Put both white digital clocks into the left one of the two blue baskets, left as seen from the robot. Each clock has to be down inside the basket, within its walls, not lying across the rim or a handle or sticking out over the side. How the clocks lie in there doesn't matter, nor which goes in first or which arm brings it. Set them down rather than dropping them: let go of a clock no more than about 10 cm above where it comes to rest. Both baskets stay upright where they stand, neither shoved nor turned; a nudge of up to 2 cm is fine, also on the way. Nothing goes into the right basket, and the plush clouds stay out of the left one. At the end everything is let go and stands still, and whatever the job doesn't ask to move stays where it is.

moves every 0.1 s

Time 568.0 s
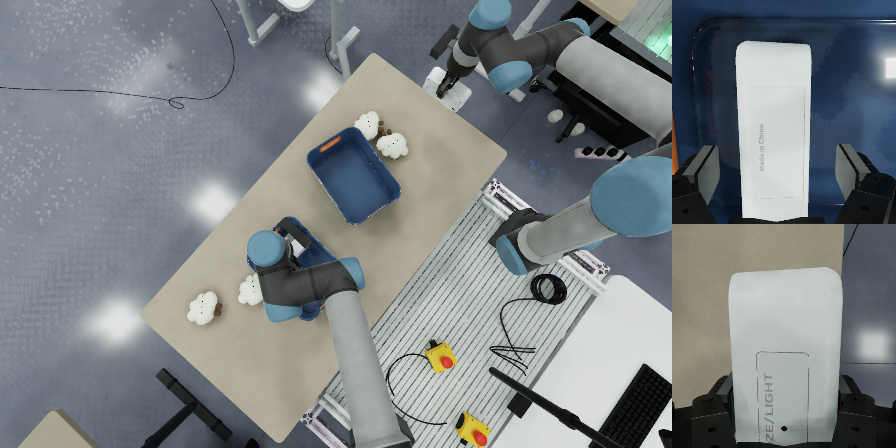C582 R582729386500600500563500578043 L463743262500600500571500430066

L496467468499489500500
L494447446500482500500
L494430422500474500500
L496418399499468500500
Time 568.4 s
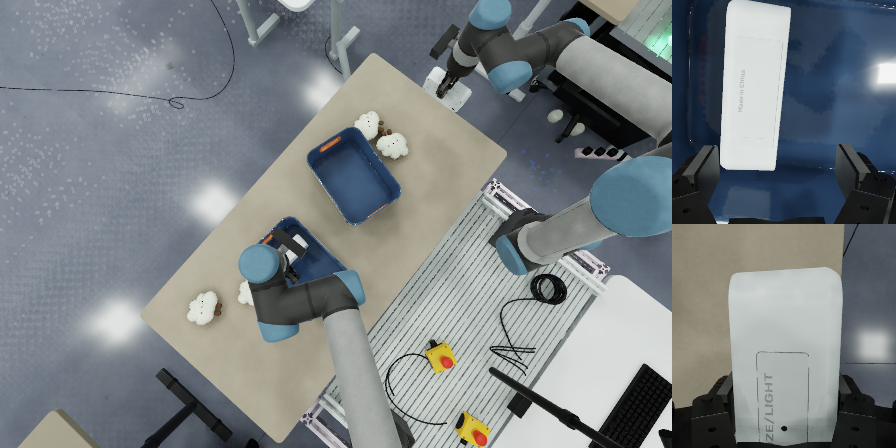C582 R582729386500600500563500578043 L461731251500600500580500440066

L498435415499474500500
L502434401499470500500
L507435388499468500500
L507450408499474500500
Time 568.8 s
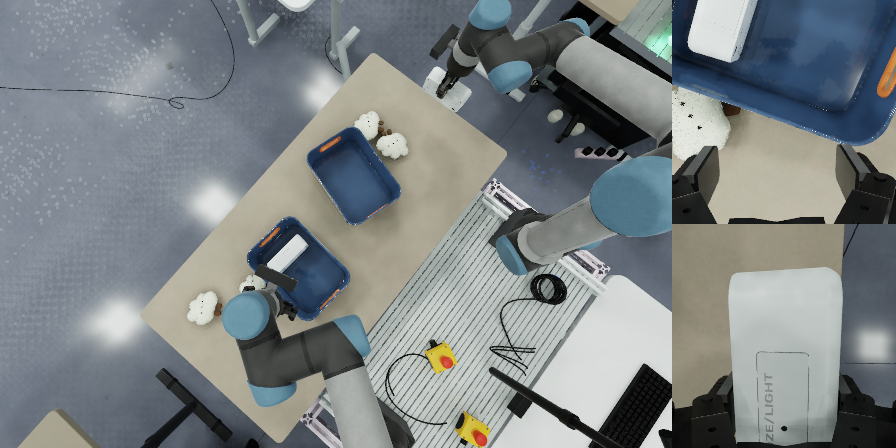C582 R582729386500600500563500578043 L461714228500600500592500462066

L511450394499470500500
L516455386499468500500
L521458376499465500500
L519470401499472500500
